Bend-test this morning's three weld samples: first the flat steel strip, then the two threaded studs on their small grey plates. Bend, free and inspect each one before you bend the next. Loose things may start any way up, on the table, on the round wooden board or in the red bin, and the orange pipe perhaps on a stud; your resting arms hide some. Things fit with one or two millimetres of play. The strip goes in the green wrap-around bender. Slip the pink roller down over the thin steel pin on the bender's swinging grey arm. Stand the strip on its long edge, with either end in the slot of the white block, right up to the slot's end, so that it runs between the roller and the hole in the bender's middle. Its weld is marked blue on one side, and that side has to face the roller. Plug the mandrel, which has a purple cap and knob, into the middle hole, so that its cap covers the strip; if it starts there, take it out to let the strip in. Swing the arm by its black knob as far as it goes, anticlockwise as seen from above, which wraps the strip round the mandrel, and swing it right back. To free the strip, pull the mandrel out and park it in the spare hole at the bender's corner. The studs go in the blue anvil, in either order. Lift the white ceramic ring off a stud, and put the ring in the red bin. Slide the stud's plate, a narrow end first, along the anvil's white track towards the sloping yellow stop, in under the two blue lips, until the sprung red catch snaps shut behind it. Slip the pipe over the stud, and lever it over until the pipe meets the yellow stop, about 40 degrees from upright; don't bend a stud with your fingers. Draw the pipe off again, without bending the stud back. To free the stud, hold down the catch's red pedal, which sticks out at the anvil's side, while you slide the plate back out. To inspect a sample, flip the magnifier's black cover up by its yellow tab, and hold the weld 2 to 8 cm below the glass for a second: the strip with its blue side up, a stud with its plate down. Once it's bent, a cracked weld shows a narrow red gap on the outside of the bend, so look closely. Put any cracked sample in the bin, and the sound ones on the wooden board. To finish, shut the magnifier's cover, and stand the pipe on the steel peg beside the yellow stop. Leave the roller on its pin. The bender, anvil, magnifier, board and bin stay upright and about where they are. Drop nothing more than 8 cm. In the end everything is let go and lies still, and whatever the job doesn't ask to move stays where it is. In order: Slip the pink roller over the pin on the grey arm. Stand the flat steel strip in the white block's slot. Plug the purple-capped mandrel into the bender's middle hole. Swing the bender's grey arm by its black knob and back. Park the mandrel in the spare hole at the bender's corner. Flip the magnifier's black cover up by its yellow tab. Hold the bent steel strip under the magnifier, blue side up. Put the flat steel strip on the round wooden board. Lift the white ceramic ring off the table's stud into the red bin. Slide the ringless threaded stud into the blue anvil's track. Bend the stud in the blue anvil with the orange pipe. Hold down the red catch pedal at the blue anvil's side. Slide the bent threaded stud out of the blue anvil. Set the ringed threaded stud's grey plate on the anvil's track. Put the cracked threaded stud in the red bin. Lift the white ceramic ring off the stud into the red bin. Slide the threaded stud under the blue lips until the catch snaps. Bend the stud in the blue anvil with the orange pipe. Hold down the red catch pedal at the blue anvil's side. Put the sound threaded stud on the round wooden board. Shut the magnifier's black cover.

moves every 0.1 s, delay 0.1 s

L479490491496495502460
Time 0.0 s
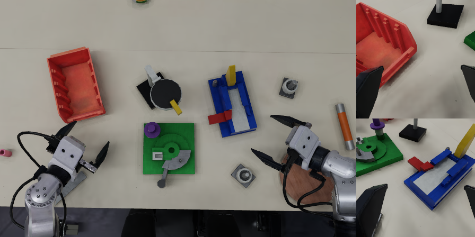C578 R546688282422541548552500585082e581669213 L453695285542544579584514447083e439672200

L458479483493489505460
L440480479490485503468
L434487481490484500487
L428500481489482495500
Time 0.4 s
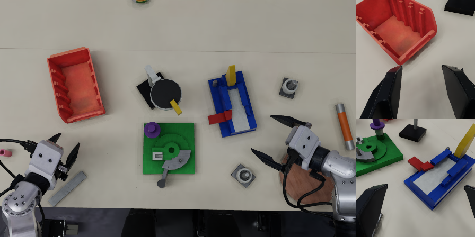C578 R546688282422541548552500585082e581669213 L436691279529555578590513458039e435667198

L426507480487481493500
L430513480487480492500
L435516481488480491500
L446517485492481494500
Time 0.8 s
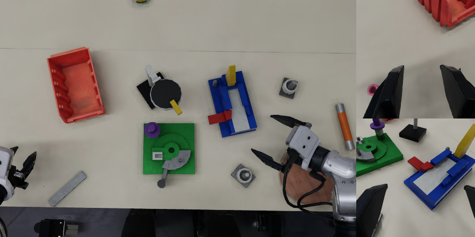C578 R546688282422541548552500585082e581669213 L412695273517565574597500478038e431662201

L455517488494483498500
L470513492496488501500
L479507495498492502500
L488502497499496502500
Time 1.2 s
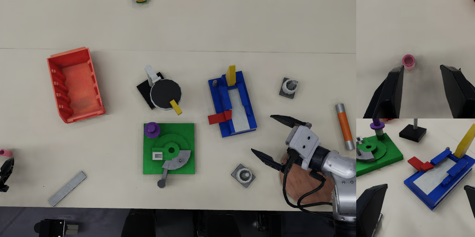C578 R546688282422541548552500585082e581669213 L400700270507568573600496494038e430661204

L493499499
L496498500
L497498500
L497498500
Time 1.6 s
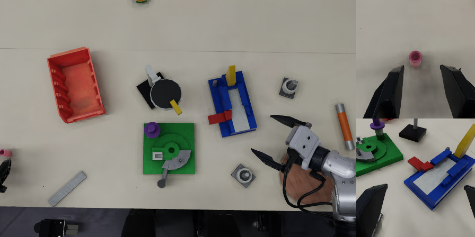C578 R546688282422541548552500585082e581669213 L399701270506568573600497495038e430662205

L497497500
L498498500
L498499500
hold
hold
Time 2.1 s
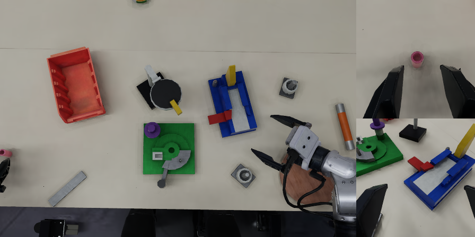C578 R546688282422541548552500585082e581669213 L399701270505569573600497495038e430661205

hold
hold
L498506507
L497514513
L498520513
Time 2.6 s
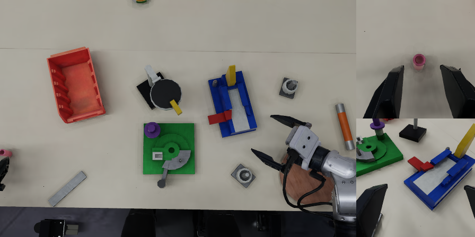C578 R546688282422541548552500585082e581669213 L398701273505567574600497495038e430662207

L499522509
L501517504
L502514502
L502509500499500500468
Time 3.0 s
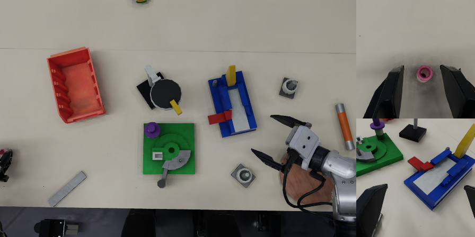C578 R546688282422541548552500585082e581669213 L397706276505568573600498495038e431663212

L503506500499500500468
L503504500500500500481
L504504500499501500491
L503504500499501499491
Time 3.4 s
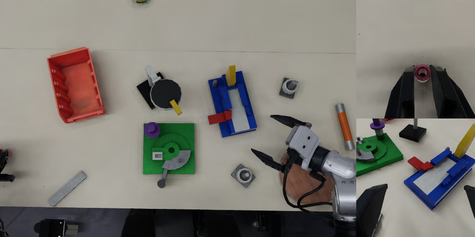C578 R546688282422541548552500585082e581669213 L397706276503568573600499496016e431664212

L503504499499501499491
L503494499
L502483498
L514476499503510497490
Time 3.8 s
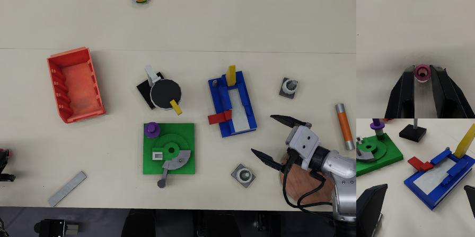C578 R546688282422541548552500585082e581669213 L398706275504570571600499496016e430663211

L525470503508521496490
L546471504508527496490
L561472502506528497490
L573473503505527497490
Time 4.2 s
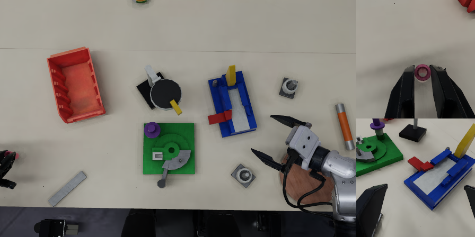C578 R546688282422541548552500585082e581669213 L411698274526566570595495469016e430661206

L577475503504524497490
L577478502503522497490
L577480501502521498490
L577483499502521498490
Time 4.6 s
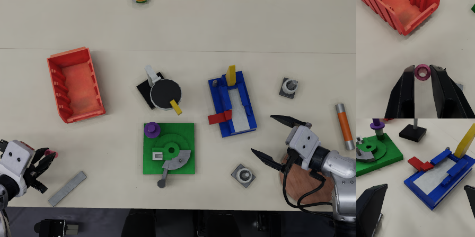C578 R546688282422541548552500585082e581669213 L438691274547564561582494443016e430660202

L578487497501522498490
L578490497501523498490
L578492496500524499490
L577497494500525500490
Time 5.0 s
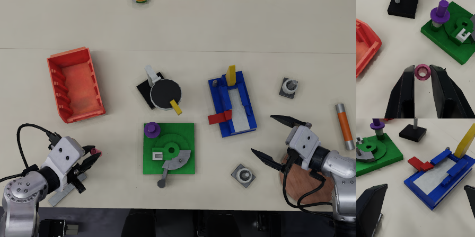C578 R546688282422541548552500585082e581669213 L465686273563561548563495423016e430662207

L577502492499526501490
L573509491498525503490
L568515490498524505490
L556520490497520505490
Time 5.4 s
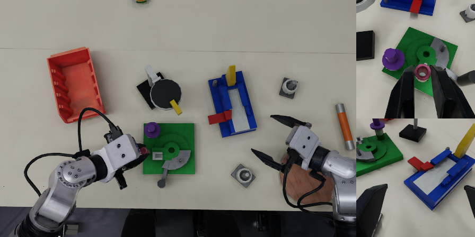C578 R546688282422541548552500585082e581669213 L491686271573562528537499407016e433664222

L545521491497516506490
L528517495497510506490
L518512497498506505490
L508507499499502502490
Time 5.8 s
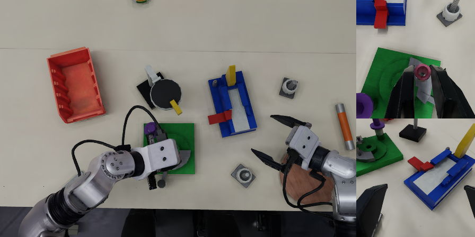C578 R546688282422541548552500585082e581669213 L504692268572568514522497402016e438666233

L504502501
L502499503
L502498503
L502498503
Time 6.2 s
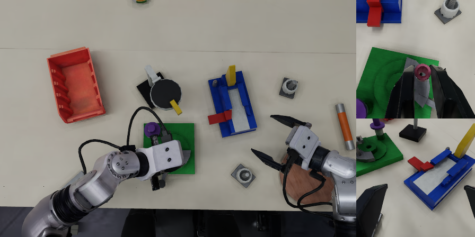C578 R546688282422541548552500585082e581669213 L504693268572568514522497402016e439667234

L502498502
L502498502
L501498501
L501499501
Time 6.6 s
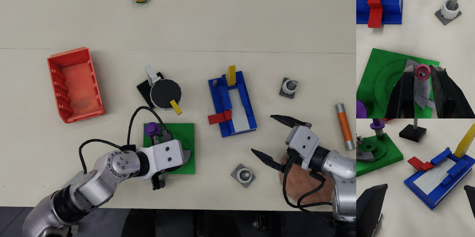C578 R546688282422541548552500585082e581669213 L504693268572568514521497402016e439667234

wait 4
L501502500
L501505499
L501507499
L500508498
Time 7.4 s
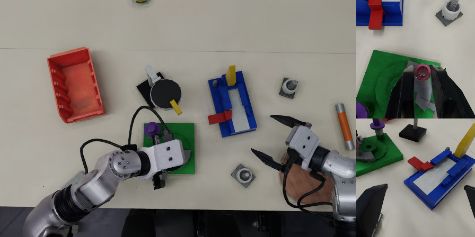C578 R546688282422541548552500585082e581669213 L505694269572568515521498402016e439667234

L500509499
L499509499
L500510498
L500509498
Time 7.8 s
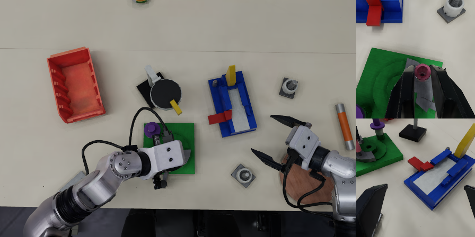C578 R546688282422541548552500585082e581669213 L505696269572568515522498402016e439668233

L500507498
L500507498
L500508498
L500507498
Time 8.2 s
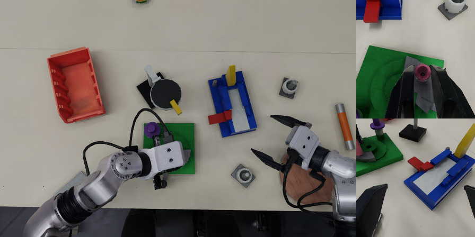C578 R546688282422541548552500585082e581669213 L505698269572568515522498402016e439668232

L500505498
L500503498
L499503498
L499502497
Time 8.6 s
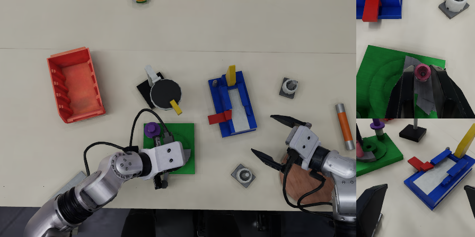C578 R546688282422541548552500585082e581669213 L505699269572567515521499402016e439669232

L499503497
L499503497
L499502497
L499502498
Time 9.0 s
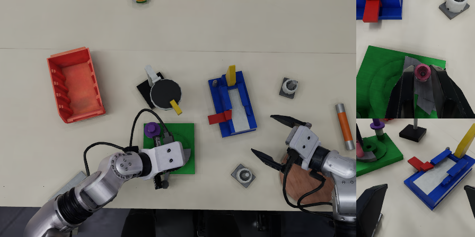C578 R546688282422541548552500585082e581669213 L505699269573567515521499402016e439669232

L499502498
L499502498499500501514
L499502498499500501514
L500500500500500500510
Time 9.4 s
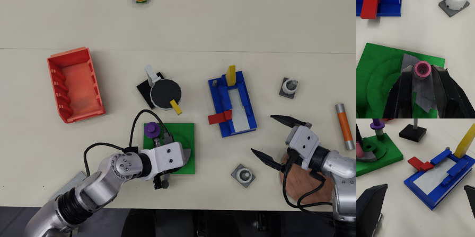C578 R546688282422541548552500585082e581669213 L504701268571569514522497403027e439669231

L502496502
L502496502
L501497502
L501497502
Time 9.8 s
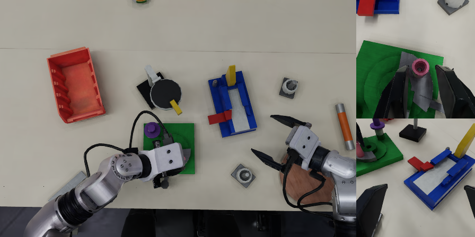C578 R546688282422541548552500585082e581669213 L505700268572568514522497402028e439668231

L493485500
L484473497
L465471496504499498500
L452475496507497496500
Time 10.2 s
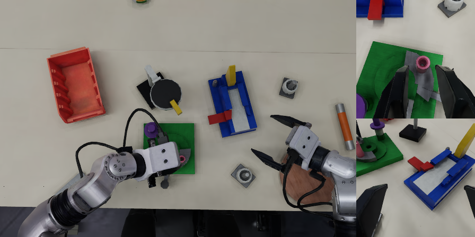C578 R546688282422541548552500585082e581669213 L499694267572568516523499403028e435665226

L449484495509493494500
L455486496511492493500
L450496494511488493500
L442502493512486494500
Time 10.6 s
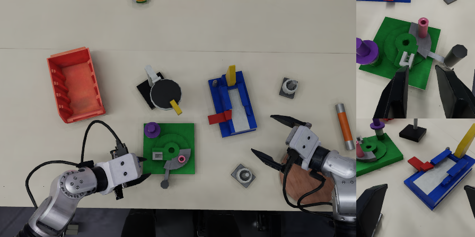C578 R546688282422541548552500585082e581669213 L481692263574561527533502406028e430659207

L437510489510484495513
L434514486508485497513
L433519483504486498508
L432522481501487499500
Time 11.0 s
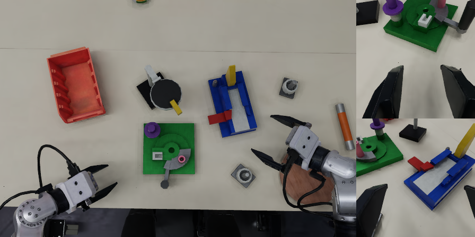C578 R546688282422541548552500585082e581669213 L460697259572552546550508414040e433660193

L436522481498488499500
L441521482496488498500
L456515487497489495500
L469511489497489492500
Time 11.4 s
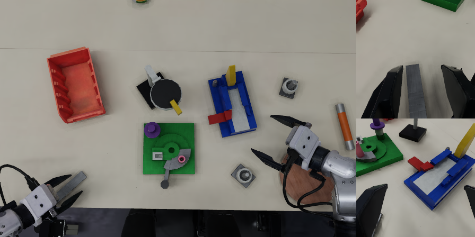C578 R546688282422541548552500585082e581669213 L440703255567551554561505421040e435663193

L483507491498492492500
L491504494499494494500
L495502495499497496500e497495500
L497501496e496494499
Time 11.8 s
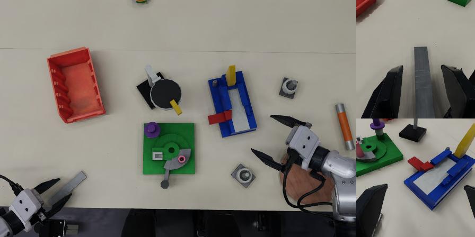C578 R546688282422541548552500585082e581669213 L437705254567547558565500424040e435665195

L498501496
L498502496
L497502495
L497501496
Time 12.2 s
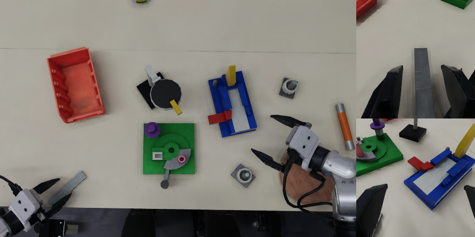C578 R546688282422541548552500585082e581669213 L436705254567546558566499425040e435664195

L499501498
hold
hold
hold
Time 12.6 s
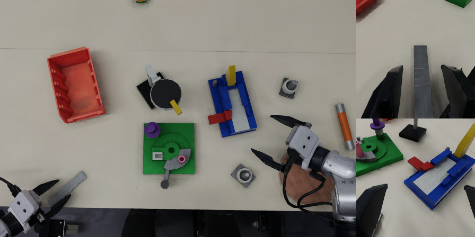C578 R546688282422541548552500585082e581669213 L436705253567547558566498425040e435664195

hold
L505506505500499501500
L510512509
L513515511
L514515510
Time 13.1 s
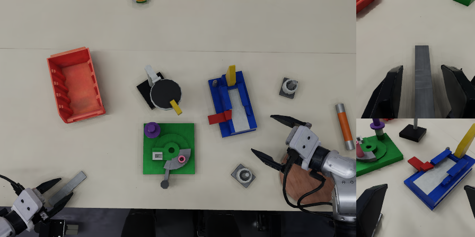C578 R546688282422541548552500585082e581669213 L438708256566547559567499426040e435665195

L510511507
L507508504
L504505502499500501468
L503503501500500501468
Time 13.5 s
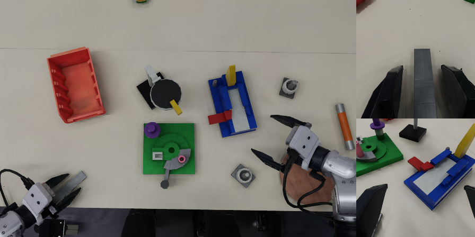C578 R546688282422541548552500585082e581669213 L440710257565548559567499426028e436667196

L503502501500501500480
L503501501500501500490
L502501500500500500490
L502502500500500500490
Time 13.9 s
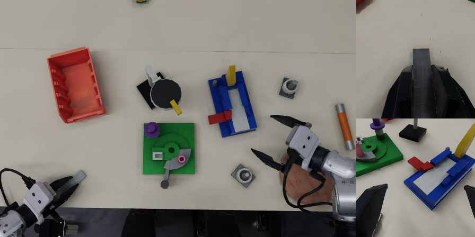C578 R546688282422541548552500585082e580670213 L441710258565548559567499426019e436666196

R475498497505490499460 L502491500
R450497495509480499460 L501481500
R432493489514474497460 L507473502491504496490
R430493483515473497477 L512468509484507492490
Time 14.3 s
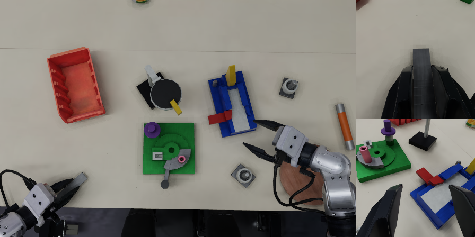C578 R533686281415538537536491593037e578671217 L441707257566550555566495425019e434663196

R432491477516473497490 L526468510477509488490
R435489475517474497500 L536468511475509486490
R443488472516475498500 L549466512475510486490
R449488471516477499500 L555466513474510486490
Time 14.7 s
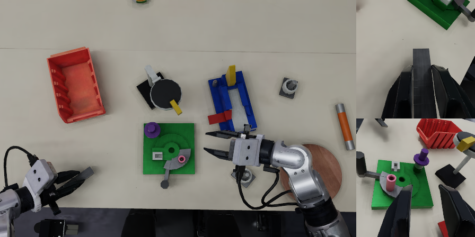C578 R510682274408535517506471596028e574674225 L452696261578554531554467423019e428654204

R460490473514481499500 L557469510474509487490
R467491475512484499500 L556473508473508488490
R478494482509490499500 L552478504473508488490
R484495487506493500500 L550482502473509489490
